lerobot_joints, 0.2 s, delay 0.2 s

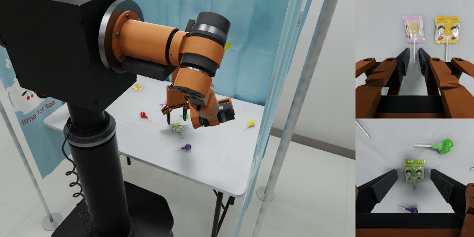R joints 133 -94 -121 -66 19 105 -14, 416 -114 38, 1 0 -100, 71 -71 1, 68. L joints -101 -90 119 -89 6 79 -29, 568 301 22, 38 0 -92, 0 -100 0, 19. Camera -544 -562 902, 71 33 -63, 43 -90 1
{"right_j1.pos": 133.1, "right_j2.pos": -93.8, "right_j3.pos": -121.3, "right_j4.pos": -66.4, "right_j5.pos": 18.8, "right_j6.pos": 104.9, "right_j7.pos": -13.9, "right_grip.pos": 94, "left_j1.pos": -101.1, "left_j2.pos": -90.1, "left_j3.pos": 118.6, "left_j4.pos": -88.8, "left_j5.pos": 5.6, "left_j6.pos": 78.8, "left_j7.pos": -29.2, "left_grip.pos": 26}

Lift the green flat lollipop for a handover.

{"right_j1.pos": 132.4, "right_j2.pos": -94.1, "right_j3.pos": -122.2, "right_j4.pos": -62.2, "right_j5.pos": 18.4, "right_j6.pos": 100.6, "right_j7.pos": -14.2, "right_grip.pos": 93, "left_j1.pos": -101.1, "left_j2.pos": -90.1, "left_j3.pos": 118.6, "left_j4.pos": -88.8, "left_j5.pos": 5.6, "left_j6.pos": 78.8, "left_j7.pos": -29.2, "left_grip.pos": 27}
